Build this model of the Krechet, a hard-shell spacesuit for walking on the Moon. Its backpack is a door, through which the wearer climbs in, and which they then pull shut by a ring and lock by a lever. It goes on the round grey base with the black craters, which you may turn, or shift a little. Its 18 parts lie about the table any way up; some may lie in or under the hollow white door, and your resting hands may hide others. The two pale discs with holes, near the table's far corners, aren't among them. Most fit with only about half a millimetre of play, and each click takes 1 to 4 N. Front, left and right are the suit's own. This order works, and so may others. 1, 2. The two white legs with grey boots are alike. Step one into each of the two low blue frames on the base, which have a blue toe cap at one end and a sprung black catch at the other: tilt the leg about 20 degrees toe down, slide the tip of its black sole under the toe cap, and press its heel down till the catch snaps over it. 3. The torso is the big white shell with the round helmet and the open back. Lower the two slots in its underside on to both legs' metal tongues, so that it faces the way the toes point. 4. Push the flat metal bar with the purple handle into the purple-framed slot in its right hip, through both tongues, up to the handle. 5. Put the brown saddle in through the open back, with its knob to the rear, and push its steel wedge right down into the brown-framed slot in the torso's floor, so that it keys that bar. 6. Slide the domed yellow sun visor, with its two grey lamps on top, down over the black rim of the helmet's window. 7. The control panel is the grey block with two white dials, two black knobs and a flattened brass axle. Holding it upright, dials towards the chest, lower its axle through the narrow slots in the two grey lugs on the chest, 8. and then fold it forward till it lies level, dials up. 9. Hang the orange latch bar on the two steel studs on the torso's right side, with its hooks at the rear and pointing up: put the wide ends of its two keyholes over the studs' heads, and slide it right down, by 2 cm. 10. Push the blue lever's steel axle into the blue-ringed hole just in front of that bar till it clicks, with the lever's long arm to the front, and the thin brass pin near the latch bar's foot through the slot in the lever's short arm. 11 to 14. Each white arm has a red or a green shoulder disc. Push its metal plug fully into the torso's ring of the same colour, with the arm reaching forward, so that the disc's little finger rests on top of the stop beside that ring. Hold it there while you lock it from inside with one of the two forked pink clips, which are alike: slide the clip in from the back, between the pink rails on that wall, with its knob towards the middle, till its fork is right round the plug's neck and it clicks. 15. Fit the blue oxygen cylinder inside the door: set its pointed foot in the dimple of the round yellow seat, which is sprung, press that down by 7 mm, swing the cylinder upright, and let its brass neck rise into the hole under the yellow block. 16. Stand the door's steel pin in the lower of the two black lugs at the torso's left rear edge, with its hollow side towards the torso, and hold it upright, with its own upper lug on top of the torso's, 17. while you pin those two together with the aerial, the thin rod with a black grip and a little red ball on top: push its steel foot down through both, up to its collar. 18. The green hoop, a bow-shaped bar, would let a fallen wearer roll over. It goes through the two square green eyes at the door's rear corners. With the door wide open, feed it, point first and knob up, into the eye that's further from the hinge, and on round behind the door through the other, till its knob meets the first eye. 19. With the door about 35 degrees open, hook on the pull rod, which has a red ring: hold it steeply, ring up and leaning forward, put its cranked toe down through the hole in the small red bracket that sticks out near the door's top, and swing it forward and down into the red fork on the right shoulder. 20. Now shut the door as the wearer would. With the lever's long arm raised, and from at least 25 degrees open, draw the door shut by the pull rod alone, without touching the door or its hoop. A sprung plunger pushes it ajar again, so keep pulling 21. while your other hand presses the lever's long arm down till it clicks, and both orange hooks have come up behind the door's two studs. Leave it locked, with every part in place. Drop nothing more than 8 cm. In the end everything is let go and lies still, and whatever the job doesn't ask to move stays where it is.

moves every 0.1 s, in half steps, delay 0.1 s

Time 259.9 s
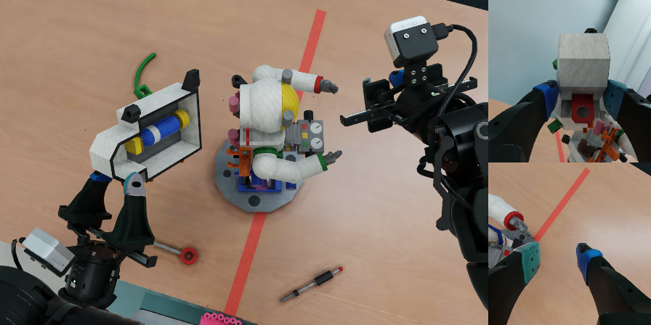C572 R546661331481575564597504524029e569633246 L464651300529458586579460454037e419645220

R569628430435562525500
R550624414433558526500
R536622404431558528500
R515616394431556528500
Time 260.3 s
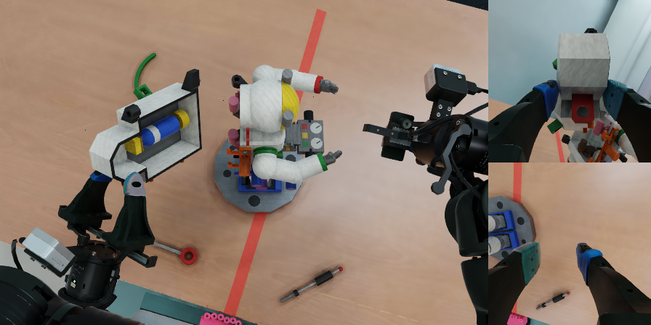C572 R556685317484593534594525478029e567638246 L464651300529458586579460454037e419645220

R500610385429556529500
R477600380430552531500
R464592377430552531500e466544491
R440582382433548534500e459548489
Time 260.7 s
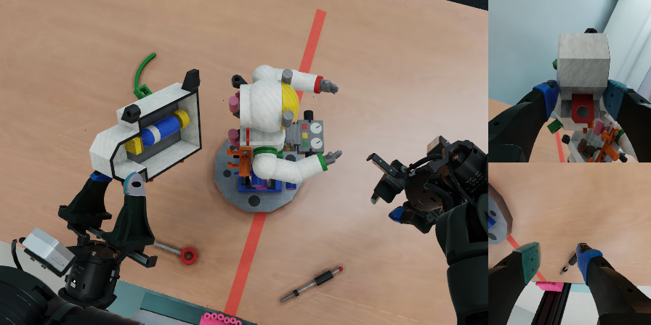C572 R552706297468595498573523435029e562643246 L464651300529458586579460454037e419645220

R420570392438548539500
R431548420455536530500
R446532445469524522500
R476512474485512513500
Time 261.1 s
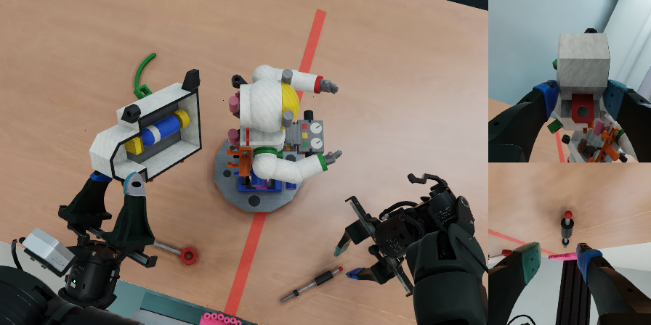C572 R537719278444580478549510413029e555651244 L464651300529458586579460454037e419645220

R497502488493506504500
R509500495
R509498495
R509498495
R510498497
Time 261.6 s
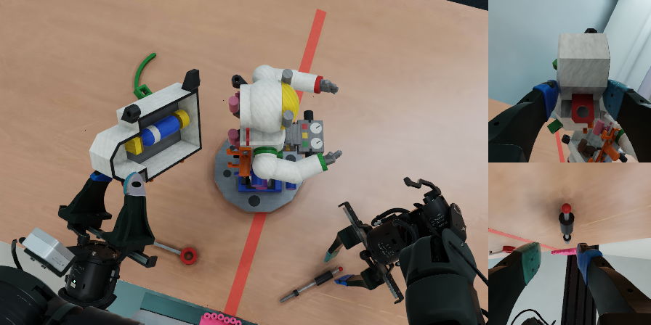C572 R534719277440577477546509411029e554652244 L464651300529458586579460454037e419645220

R507500496
R508500498
R506500498
hold
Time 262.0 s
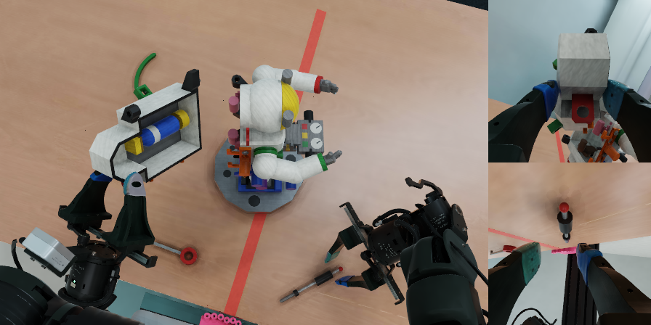C572 R535719277440576476545508411029e554652244 L464651300529458586579460454037e419645220

hold
hold
R488516493
R475532486501500498500
R468538484
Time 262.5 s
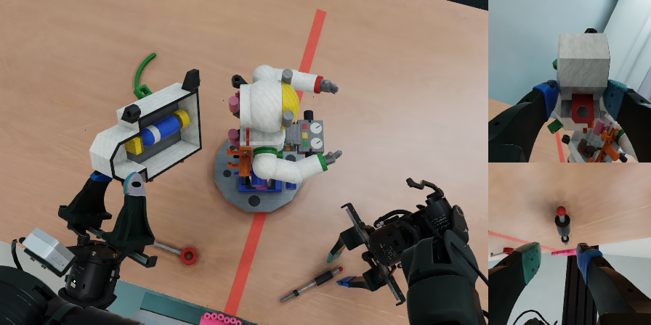C572 R534722276441578477544507411029e553653244 L464651300529458586579460454037e419645220

R465534487
R477524494
R484516494e475514499
R491508498e480512497
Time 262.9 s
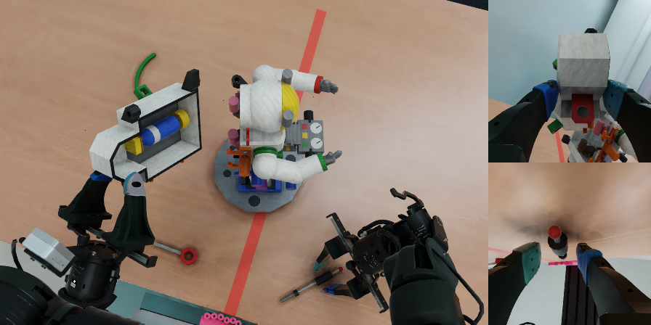C572 R531727274442578476545507411029e550655243 L464651300529458586579460454037e419645220

R486500502502502506500
R492500500
R493502498
R496502499
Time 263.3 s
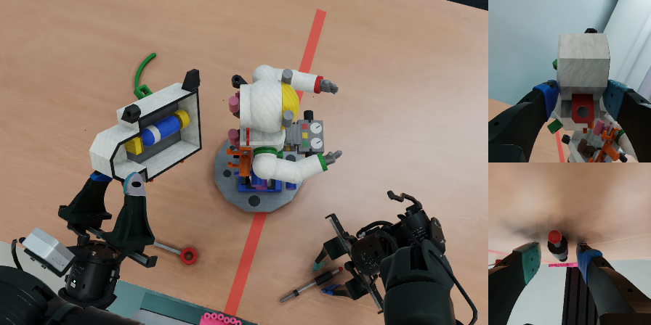C572 R530727274441578477544508411029e548656243 L464651300529458586579460454037e419645220

R496502499
R496500499
hold
hold
